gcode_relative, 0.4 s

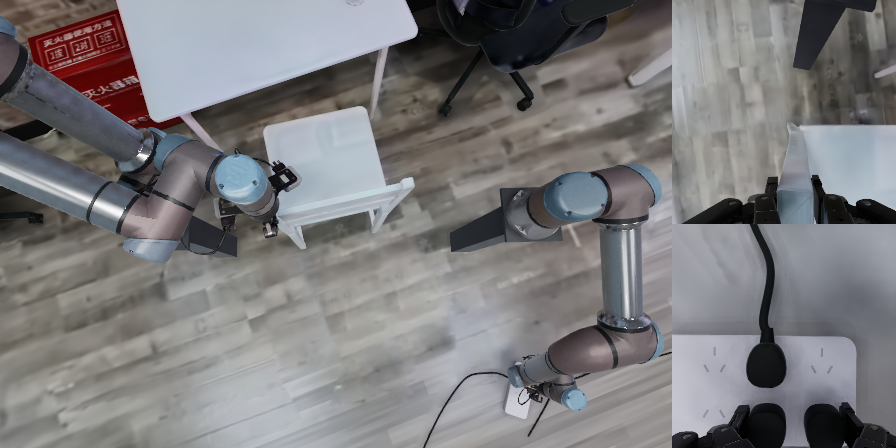R -599 -783 40, 0 0 -100, 95 -32 0, 74. L -20 185 848, 0 0 -100, 98 19 0, 29. Camera -204 28 1739, 17 0 -98, -2 -100 -1

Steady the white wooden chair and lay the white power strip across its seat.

T1 G91 G1 X1.6 Y1.0 Z26.7 A0.0 B0.2 C0.0 S34.1
T2 G91 G1 X0.0 Y0.0 Z0.0 A0.0 B0.0 C0.0 S0.0
